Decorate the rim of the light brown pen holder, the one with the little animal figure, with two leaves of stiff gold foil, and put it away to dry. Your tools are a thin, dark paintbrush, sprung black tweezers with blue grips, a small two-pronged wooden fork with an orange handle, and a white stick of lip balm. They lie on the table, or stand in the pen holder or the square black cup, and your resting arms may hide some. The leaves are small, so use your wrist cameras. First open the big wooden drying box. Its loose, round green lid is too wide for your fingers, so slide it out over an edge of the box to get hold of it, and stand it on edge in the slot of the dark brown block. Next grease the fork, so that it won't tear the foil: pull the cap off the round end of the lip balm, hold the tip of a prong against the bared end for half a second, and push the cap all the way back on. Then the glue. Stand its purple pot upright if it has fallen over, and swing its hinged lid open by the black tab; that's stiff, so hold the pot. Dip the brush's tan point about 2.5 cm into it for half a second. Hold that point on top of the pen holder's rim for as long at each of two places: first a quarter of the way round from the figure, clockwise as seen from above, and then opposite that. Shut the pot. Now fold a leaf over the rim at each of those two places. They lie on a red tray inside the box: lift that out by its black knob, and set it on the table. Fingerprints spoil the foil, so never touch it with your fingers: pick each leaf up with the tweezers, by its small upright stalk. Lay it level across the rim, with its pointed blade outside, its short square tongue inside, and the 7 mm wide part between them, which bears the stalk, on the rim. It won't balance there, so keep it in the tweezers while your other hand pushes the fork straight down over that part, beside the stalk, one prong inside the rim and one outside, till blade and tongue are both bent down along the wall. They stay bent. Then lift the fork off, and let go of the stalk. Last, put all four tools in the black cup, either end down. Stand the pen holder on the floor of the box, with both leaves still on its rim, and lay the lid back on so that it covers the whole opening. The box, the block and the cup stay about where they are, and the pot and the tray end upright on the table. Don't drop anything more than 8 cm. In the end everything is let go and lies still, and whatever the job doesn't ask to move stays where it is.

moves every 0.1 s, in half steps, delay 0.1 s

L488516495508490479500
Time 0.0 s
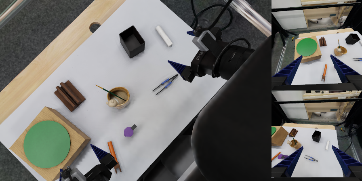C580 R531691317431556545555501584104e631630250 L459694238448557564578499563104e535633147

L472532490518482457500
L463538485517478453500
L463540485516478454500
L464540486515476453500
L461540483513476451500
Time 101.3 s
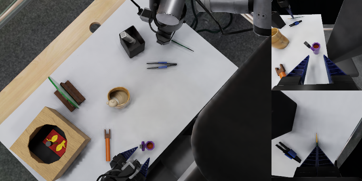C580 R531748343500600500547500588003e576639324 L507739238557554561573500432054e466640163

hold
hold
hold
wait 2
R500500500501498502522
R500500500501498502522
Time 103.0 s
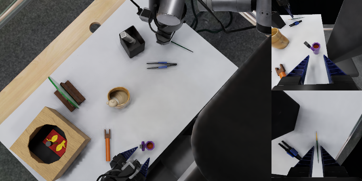C580 R531746343500600501547500588024e577638325 L507739238557554561573500432054e466640163

R528484483521500543500
R550496469522498547500
R540492467521498548500
R544492472522498547500
R547494472522500547500
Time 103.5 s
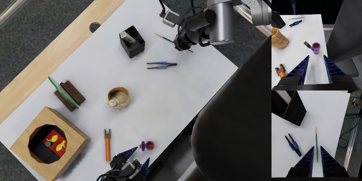C580 R537739340462590520546499589024e610632320 L507739238557554561573500432054e466640163

R534498484511502525500
R522502494
R499494511
R501498507
R502498506
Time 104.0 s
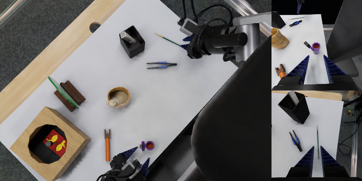C580 R542738336449582526546501589024e623632309 L507739238557554561573500432054e466640163

R502498506
R504500507
R504500507
R504500507
R502498506
R502498506
R502498506
R502498506
R502500506
R504500505
R504500505
R504500505
R504500505
R503500503
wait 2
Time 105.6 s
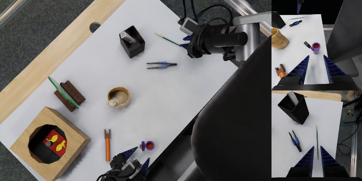C580 R542738337449582526546500589024e623632309 L507739238557554561573500432054e466640163

hold
R500512503502500499490
R497522503502500499490
R493524501500500500494
R493526498
R496526495
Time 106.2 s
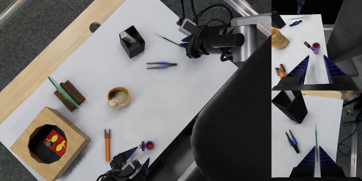C580 R542741338449582527547500588015e621635308 L507739238557554561573500432054e466640163

R496526495
R497516497
R497506497
R497500497
R496500495
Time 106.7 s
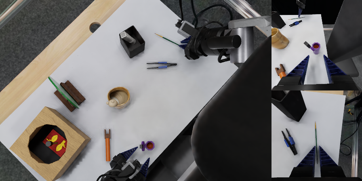C580 R542746338450582527547500588015e619637307 L507739238557554561573500432054e466640163

R496500495
R496500495
R496500495
R496500495
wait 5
R500504500
R500508500
R503510500
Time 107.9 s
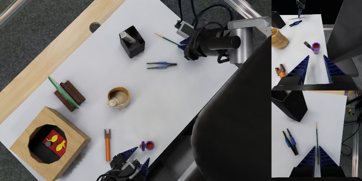C580 R541746337449582527546500589015e619638307 L507739238557554561573500432054e466640163

R503508500
R501506502
R503506503
R501506502
R503508500
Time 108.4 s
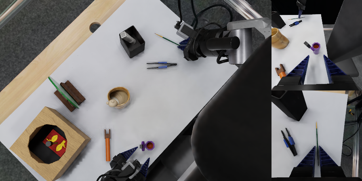C580 R541748337449582527546500589015e618639306 L507739238557554561573500432054e466640163

R500500500
R500500500500500500500
hold
hold
hold
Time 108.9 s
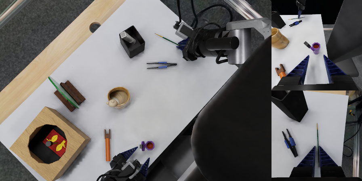C580 R540747337448581527546500589015e618639306 L507739238557554561573500432054e466640163

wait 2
R504500502
R507500502
R510502502499502498500
R512500505
R508500503500502497495
R506500500500500497495
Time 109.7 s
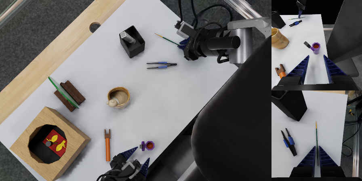C580 R541748337448581527546500589014e618638306 L507739238557554561573500432054e466640163

R503500500500500500495
R503500500500500500495
R503502500500502500495
hold
hold
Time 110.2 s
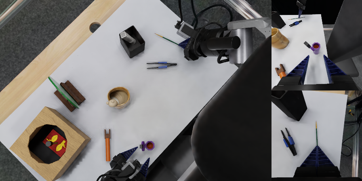C580 R541747337449581527546500589003e618638306 L507739238557554561573500432054e466640163

R504502499
R504502499499500498506
R504502499
R504502499
hold
R503486500
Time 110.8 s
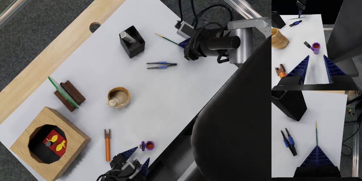C580 R541747338449582527546500589003e618638307 L507739238557554561573500432054e466640163

R503472500
R499462498
R497460503
R495474504
R495490504
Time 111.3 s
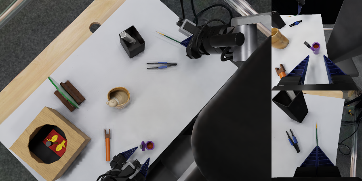C580 R542741337450582526546500589003e621634308 L507739238557554561573500432054e466640163

R498496501
R500496503
R498496504
R497496505
R497496505
R497496505
R497496505
R497496505
R497498503
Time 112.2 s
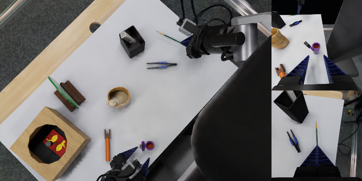C580 R542740337449582526546500589003e621634309 L507739238557554561573500432054e466640163

hold
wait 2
R483482454476510494500
R469466407453518485500
R455454385447516485500
R459454387447516482500
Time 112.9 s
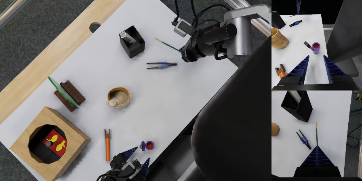C580 R539736325457590512556516582003e618632314 L507739238557554561573500432054e466640163

R461456388449518478500
R461456391452518475500
R459456387452518475500
R462458390454520474500
R462458393455520470500
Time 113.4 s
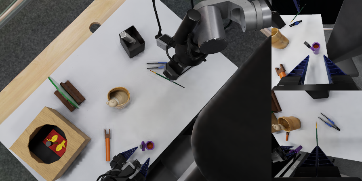C580 R530726298475594477573534559003e606635321 L507739238557554561573500432054e466640163

R462458395455520467500
R462458395457518466500e418544473
R465460396457518463500e420542466
R462456395459518462500
R463458397460516460500
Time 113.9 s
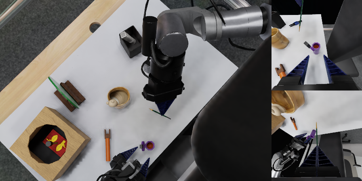C580 R520713266497579439593524527003e583646315 L507739238557554561573500432054e466640163

R466460394460514458500
R470460393461512455500
R483478438479506473500
R498500486496500493500
R504504502
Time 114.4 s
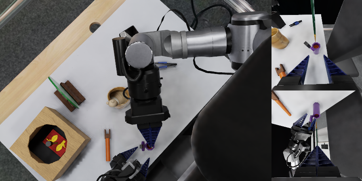C580 R512704244510557419599500512003e566650306 L507739238557554561573500432054e466640163

R504502499
R504502499
R503502500
R503504500
R504504499
R504502499
R504502499
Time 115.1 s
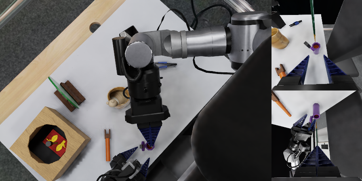C580 R512704244510557419599500513003e566650306 L507739238557554561573500432054e466640163

R504502499
R504502499
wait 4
R500510500
R500518500
R499524498
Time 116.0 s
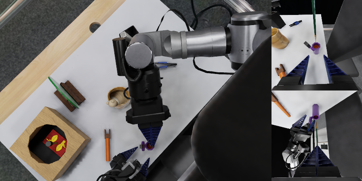C580 R513705244511558419599500513003e566650306 L507739238557554561573500432054e466640163

R496526498
R497528500
R497528500
R497528500e489496502
R497524500e487494503
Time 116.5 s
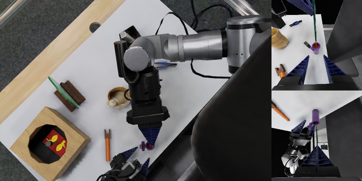C580 R513712244511557419599500514003e564651304 L507739238557554561573500432054e466640163

R498518501
R497508500
R497500497
hold
hold
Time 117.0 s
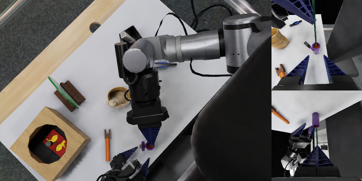C580 R513715244511558419599500514003e562650304 L507739238557554561573500432054e466640163

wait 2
R499506498
R499510498
R499510498
R498510501
R498512501
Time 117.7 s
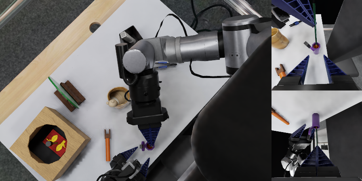C580 R513717244511557419599500513003e562650304 L507739238557554561573500432054e466640163

R497512500
R497506500
Re495494510
Re497494508
R500502503
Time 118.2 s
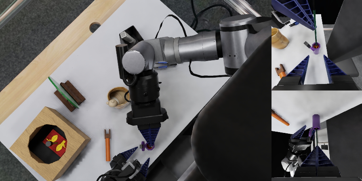C580 R513718244511557418599500513003e560650304 L507739238557554561573500432054e466640163

hold
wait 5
R498474501
R498446501
R499434498
R500432497
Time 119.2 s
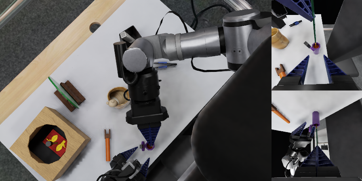C580 R513712244511558419599499513003e563649307 L507739238557554561573500432054e466640163

R485418516504520502500
R469404538511540501500
R447436570511544504500
R430474593510544505500
R422496608504550502500
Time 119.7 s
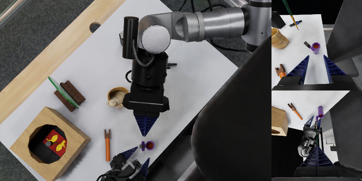C580 R504695255490563423599499487003e575645316 L507739238557554561573500432054e466640163

R422498608500550503500
R423500610497550503500
R422500611495548504500
R433526596490548504500e503518476
R442550580485548508500e501530459
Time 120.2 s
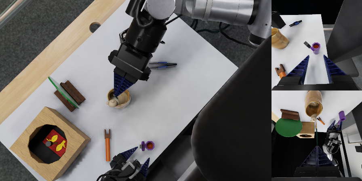C580 R484695283457562434584501446003e578644318 L507739238557554561573500432054e466640163

R474540544490530504500
R496512517496510498500
R497498503
hold
hold
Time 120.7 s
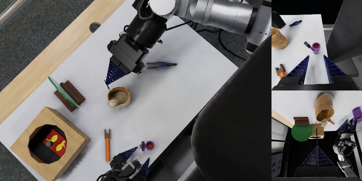C580 R479701290445558439574500433003e578647314 L507739238557554561573500432054e466640163

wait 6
R504502502
R508506501
R511508501
R510508502
R504508502
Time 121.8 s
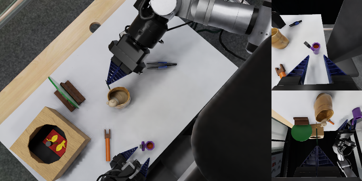C580 R480702290445557439574500433003e579648313 L507739238557554561573500432054e466640163

R504512502
R503512500
R502506499
hold
hold
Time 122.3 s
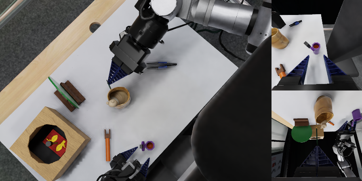C580 R480703291445557439574500433003e579648313 L507739238557554561573500432054e466640163

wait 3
R502508499
R500512500
R501514502
R500508500
R499506498
R499508498
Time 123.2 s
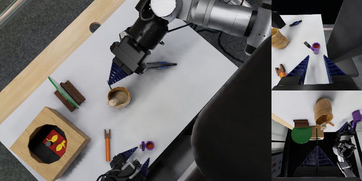C580 R480705291445557439574499432003e578648312 L507739238557554561573500432054e466640163

R500508500
R498506501
R497506500
R499506498
R500506500
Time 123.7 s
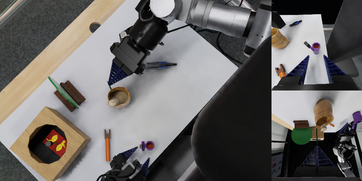C580 R480707291445557439574499432003e577648312 L507739238557554561573500432054e466640163

R500506500
R499504498
R499504498
R499506498
R500500500
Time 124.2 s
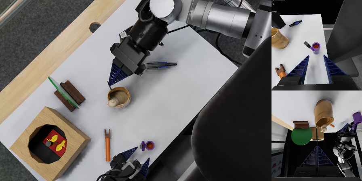C580 R480708291445557439574499432003e577649312 L507739238557554561573500432054e466640163

R500500500
hold
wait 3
R500504500
hold
hold
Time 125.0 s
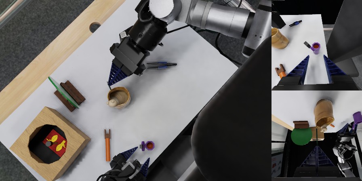C580 R480708291445557439574499432003e577648312 L507739238557554561573500432054e466640163

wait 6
R502486499
R502470499
R502458499
R502458499
R527478479
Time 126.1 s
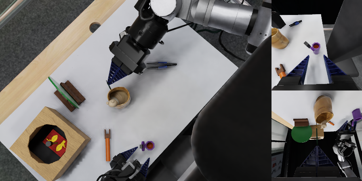C580 R480704290445557440573499432003e579648313 L507739238557554561573500432054e466640163

R554494461
R564504452
R562502449
R537500470
R512496489
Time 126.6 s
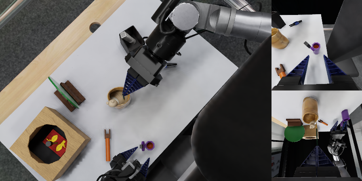C580 R492702281445558440574499432003e593649309 L507739238557554561573500432054e466640163

R500494500
hold
hold
hold
hold
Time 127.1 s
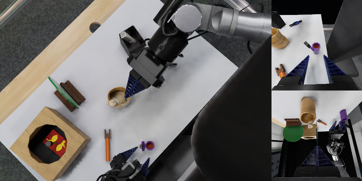C580 R493701280445557439574499433003e594649309 L507739238557554561573500432054e466640163

hold
R501504504
R502508506
R503508503
R501506502
R500508500
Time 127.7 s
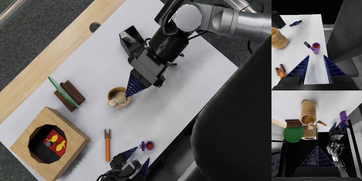C580 R494703281445558440574500432003e595649309 L507739238557554561573500432054e466640163

R500508500
hold
hold
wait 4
R500504500
R500510500
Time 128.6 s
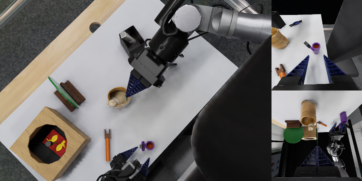C580 R494704281445557439574500432003e594649308 L507739238557554561573500432054e466640163

R500512500
R499506498
R499506498
R499508498
R499508498
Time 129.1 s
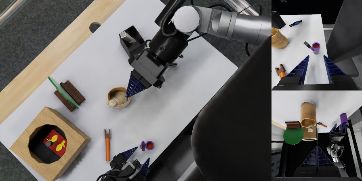C580 R494706281445557439574499432003e594650308 L507739238557554561573500432054e466640163

R499506498
R500504497
R500504497
R499506496
R499506496
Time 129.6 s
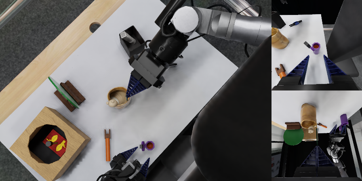C580 R494708281445557440574500432003e593650307 L507739238557554561573500432054e466640163

R499506498
R499506498
R500508497
R500500500
R500500500
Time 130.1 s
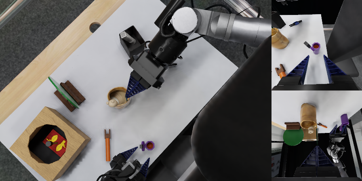C580 R493708281444557439574500432003e593650307 L507739238557554561573500432054e466640163

hold
hold
hold
hold
R500502500
hold
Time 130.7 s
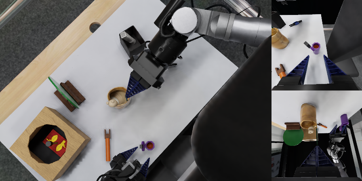C580 R493708281445557439574499432003e593650307 L507739238557554561573500432054e466640163

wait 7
R500494500
R499486498
R495478494
R492474491
R493484492
R497492497
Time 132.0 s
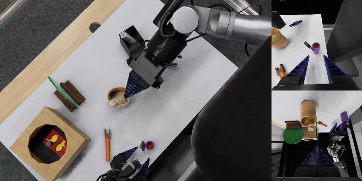C580 R492705280445558440574499432003e593649308 L507739238557554561573500432054e466640163

R499496498
R499496498
R499496498
R499496498
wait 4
R500504500
R500508500
R499512498
R499508498
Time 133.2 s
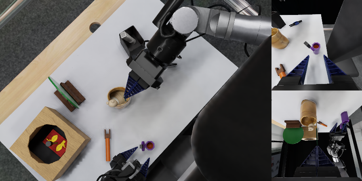C580 R492706280445557440574500432003e593650308 L507739238557554561573500432054e466640163

R500508497
R500510497
R500510497
R499508498
R499506498
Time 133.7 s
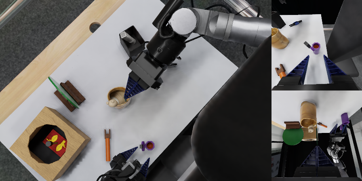C580 R492707280445557439574500432003e592650307 L507739238557554561573500432054e466640163

R499506498
R500506497
R500506497
R500508497
R502508499
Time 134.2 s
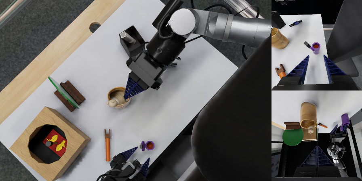C580 R492708280445557439574500432003e592650307 L507739238557554561573500432054e466640163

R500500500
hold
hold
hold
hold
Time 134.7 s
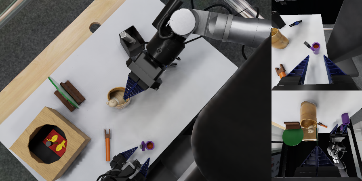C580 R492708280445557439574499432003e592650307 L507739238557554561573500432054e466640163

hold
hold
hold
R500502500
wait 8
R500486500
R500472500
R500462500
R503462500
R498456531504520486500
R493450562508538472500
